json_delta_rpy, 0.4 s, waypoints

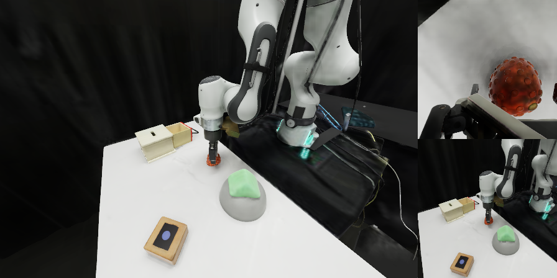R 400 -120 36, -1 0 -100, 58 81 0, 87. Camera 660 289 469, -41 -72 -56, -85 52 -3

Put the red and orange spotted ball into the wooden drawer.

{"arm": {"position": {"x": 0.8, "y": -0.5, "z": -1.6}, "rotation": {"roll": -0.1, "pitch": -0.2, "yaw": 0.0}}}
